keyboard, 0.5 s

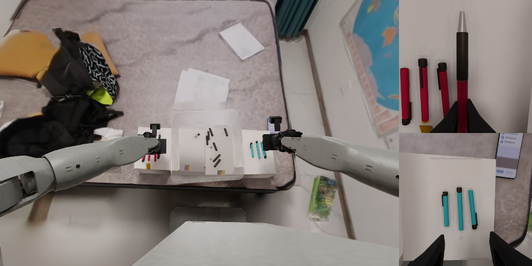R 309 827 282, 0 95 31, 100 -1 3, 46. L -197 912 280, -1 98 20, 100 0 1, 9. Base. Head 0 68. Camera 1094, 0 93 37, 100 0 0

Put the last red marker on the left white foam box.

R> r2 w4 L> a1 f2 x8
